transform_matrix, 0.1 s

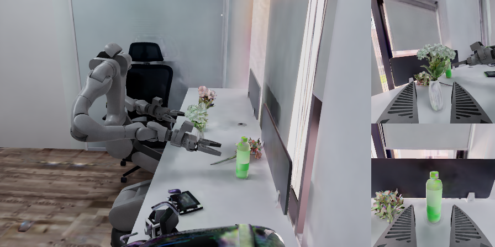R 587 -289 141, 97 1 -25, 1 -100 0, 90. L 348 89 165, 84 -54 -2, -54 -83 -14, 88. Camera 590 -1761 809, -10 93 -34, 99 11 0
right matrix: 0.250 0.011 0.968 0.587 0.006 -1.000 0.010 -0.289 0.968 0.003 -0.250 0.141; gripper: 0.090
left matrix: -0.064 -0.538 0.841 0.348 -0.128 -0.831 -0.541 0.089 0.990 -0.143 -0.016 0.165; gripper: 0.088

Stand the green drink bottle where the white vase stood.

right matrix: 0.251 0.007 0.968 0.586 0.001 -1.000 0.007 -0.290 0.968 -0.001 -0.251 0.141
left matrix: -0.064 -0.537 0.841 0.348 -0.128 -0.831 -0.541 0.089 0.990 -0.143 -0.015 0.165; gripper: 0.090
